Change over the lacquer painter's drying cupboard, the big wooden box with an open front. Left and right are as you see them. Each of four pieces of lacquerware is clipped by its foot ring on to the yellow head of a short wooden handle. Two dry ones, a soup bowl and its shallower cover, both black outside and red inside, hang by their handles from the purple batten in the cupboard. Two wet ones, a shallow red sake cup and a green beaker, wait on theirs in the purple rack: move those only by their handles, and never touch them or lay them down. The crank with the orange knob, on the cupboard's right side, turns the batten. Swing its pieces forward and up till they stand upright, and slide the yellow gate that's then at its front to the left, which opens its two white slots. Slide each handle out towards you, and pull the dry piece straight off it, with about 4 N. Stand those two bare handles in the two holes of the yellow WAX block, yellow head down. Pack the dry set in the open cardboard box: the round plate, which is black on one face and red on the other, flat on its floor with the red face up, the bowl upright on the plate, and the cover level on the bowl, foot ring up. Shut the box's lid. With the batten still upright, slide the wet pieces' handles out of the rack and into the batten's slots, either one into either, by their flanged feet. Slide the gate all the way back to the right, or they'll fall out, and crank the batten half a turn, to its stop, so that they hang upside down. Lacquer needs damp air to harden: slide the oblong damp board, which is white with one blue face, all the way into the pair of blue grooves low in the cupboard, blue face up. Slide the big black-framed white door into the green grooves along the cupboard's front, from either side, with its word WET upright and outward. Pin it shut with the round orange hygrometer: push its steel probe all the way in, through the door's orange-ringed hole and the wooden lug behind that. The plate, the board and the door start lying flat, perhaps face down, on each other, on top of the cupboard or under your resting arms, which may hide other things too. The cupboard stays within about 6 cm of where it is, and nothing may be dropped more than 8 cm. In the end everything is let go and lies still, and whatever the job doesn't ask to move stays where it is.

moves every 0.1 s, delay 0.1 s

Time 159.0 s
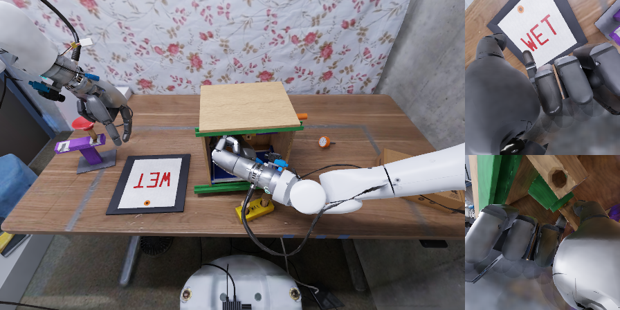C548 R493600368485459590599499516014e607555299 L427595351492586449489550586031e382537264

R501498503 L487512505508503517500
L487512504507503517500e501511500
L488513503506503517500e502514502
L491513503506503516500
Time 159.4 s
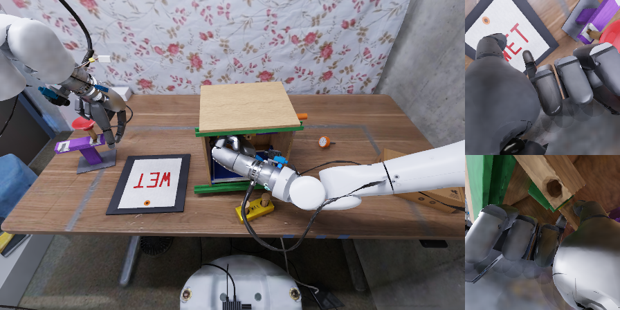C548 R493599369485459590599499516014e607555300 L419599354468585459481536591031e382538263

Re497496505 L490513503507504517500
Re497495505 L490513503506505517500
L490513502505505516500
L491513503506505516500
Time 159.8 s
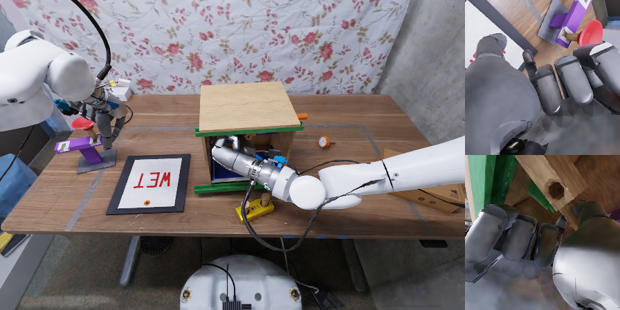C548 R493599369485459590599499516013e606554301 L413603357445578470478521595031e383542264

L490512503506505516500
L491514501505506516500
L491513502505506516500
L492513502504507516500
